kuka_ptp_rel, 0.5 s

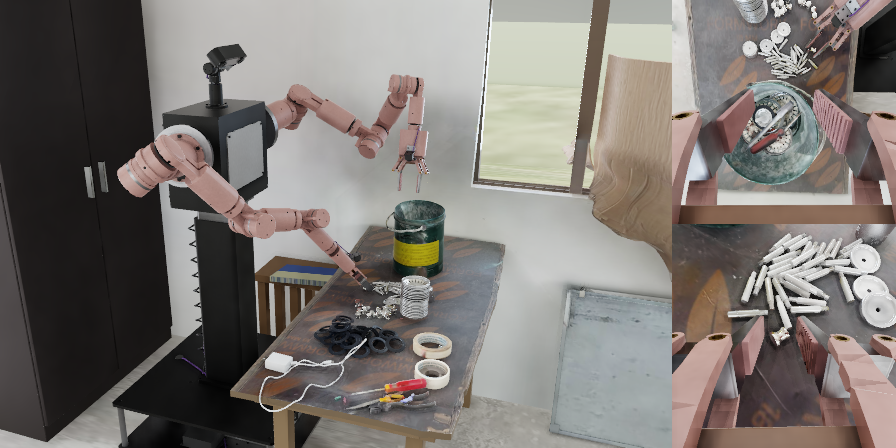R joints -50 122 53 -36 -11 41 29, 377 153 22, 48 42 -77, 66 -75 0, 30. L joints -148 -75 108 -91 -59 122 34, 469 297 316, 1 -26 -97, -100 -1 0, 53. Camera 939 -1676 929, -32 88 -34, 94 34 0

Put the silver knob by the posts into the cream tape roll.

R: PTP_REL {A1 0.13, A2 0.22, A3 0.33, A4 1.26, A5 -0.44, A6 -1.05, A7 0.21}
R: GRIP(31.3)
L: GRIP(54.1)
